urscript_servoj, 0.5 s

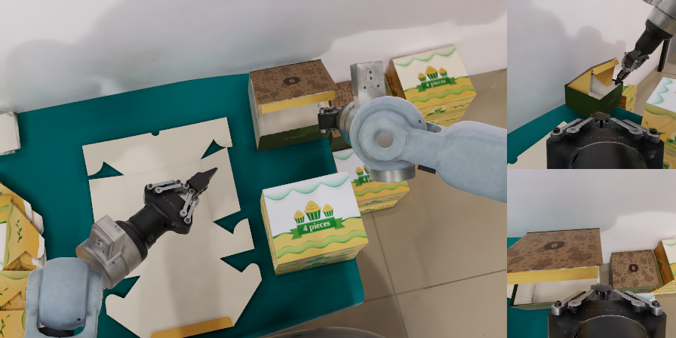R joints -14 43 -43 105 110 -20 64, 510 -165 438, 50 2 -87, -6 -100 -6, 2. L joints 71 -66 -24 -104 -7 11 44, 432 55 485, 54 -77 -34, -82 -58 0, 0. Camera 116 58 1401, 32 -7 -95, -21 -98 0
servoj([-0.2361, 0.7521, -0.7457, 1.8412, 1.9121, -0.3409, 1.1192]) # right
rq_move(250) # right
servoj([1.2355, -1.1601, -0.4118, -1.8085, -0.1275, 0.1861, 0.7640]) # left
rq_move(255) # left

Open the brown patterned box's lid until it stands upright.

servoj([-0.2536, 0.8093, -0.7728, 1.8003, 1.8754, -0.3098, 1.1436]) # right
rq_move(254) # right
servoj([1.1558, -1.2212, -0.3390, -1.7278, -0.0791, 0.1852, 0.7304]) # left
